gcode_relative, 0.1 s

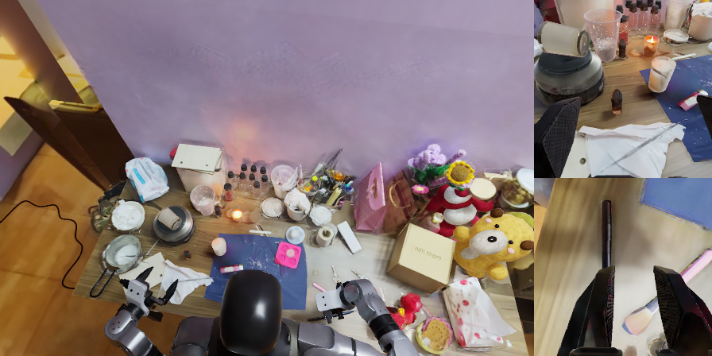R 126 -207 58, -6 37 -93, 97 24 4, 26. L 162 280 162, 89 -36 -28, -37 -93 3, 82. Camera -81 -23 1080, 54 2 -84, 6 -100 1

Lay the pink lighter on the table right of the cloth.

T1 G91 G1 X3.9 Y11.5 Z0.7 A1.2 B0.2 C-0.4 S26.5
